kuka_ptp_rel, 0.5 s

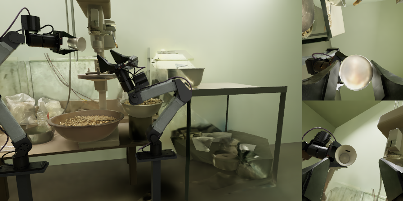R joints 88 52 35 83 -3 -45, 23 -87 522, -5 41 91, 68 -66 33, 86. L joints -70 67 117 -50 -16 -81, 107 63 575, 59 -81 -1, -12 -10 99, 53. Camera -976 -91 474, 96 -20 -18, -21 -98 -1

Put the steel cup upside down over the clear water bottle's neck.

R: PTP_REL {A1 -0.26, A2 -0.35, A3 -0.21, A4 -0.23, A5 -0.39, A6 0.13}
R: GRIP(86.9)
L: PTP_REL {A1 15.34, A2 -3.42, A3 -2.46, A4 -7.73, A5 5.82, A6 8.77}
L: GRIP(12.6)
